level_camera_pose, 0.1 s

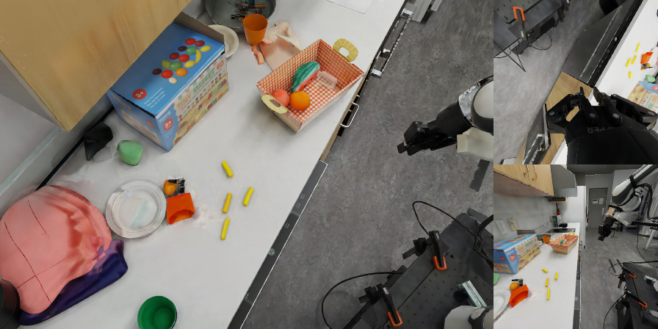R 392 764 424, -43 90 -1, -90 -43 -4, 29. Camera 906, 0 89 45, 100 0 0
R598691356457590499410457496029

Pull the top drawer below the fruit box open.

R598700364452587511413451504030
